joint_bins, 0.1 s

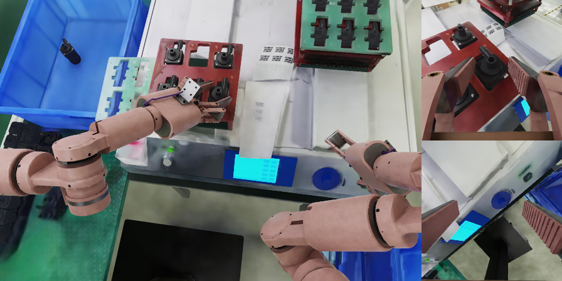R joints -58 102 154 -138 -22 135 -19, 390 -454 255, 29 -1 -96, -67 -72 -19, 81. L joints -142 -125 152 -54 8 64 -57, 498 -171 306, 63 -46 -63, -60 -80 -1, 48. Camera 202 -239 875, 31 11 -94, 14 -99 -7

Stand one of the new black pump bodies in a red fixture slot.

128 128 128 128 128 128 128 255 128 128 128 128 128 128 128 19
